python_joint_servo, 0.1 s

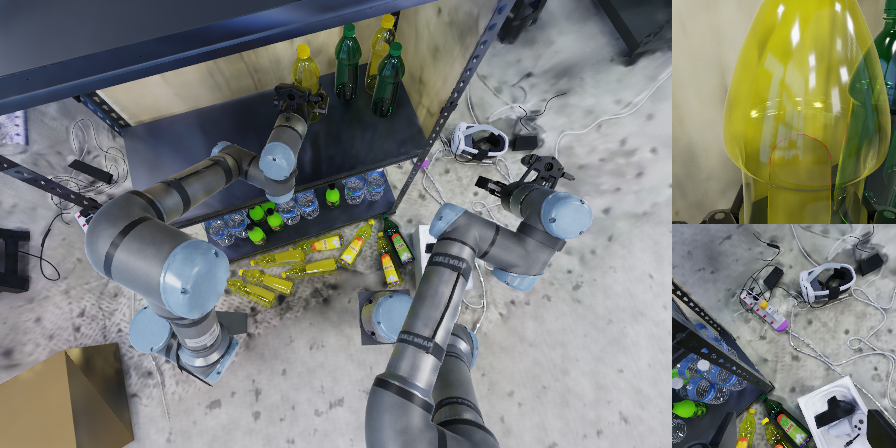R joints -120 -62 -130 -50 100 -1, 302 -578 840, 48 -8 -87, -41 -90 -14, 87. L joints -118 -114 -109 23 102 -5, 622 -102 856, 91 -23 -34, -25 -97 0, 68. Camera 3 -151 1677, 26 -1 -97, -4 -100 0
right.servo_j([-2.090, -1.081, -2.267, -0.877, 1.738, -0.011])
right.gripper.move(0.087)
left.servo_j([-2.051, -1.990, -1.906, 0.401, 1.787, -0.081])
left.gripper.move(0.068)

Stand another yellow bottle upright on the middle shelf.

left.servo_j([-2.036, -2.059, -1.822, 0.383, 1.773, -0.075])
left.gripper.move(0.029)
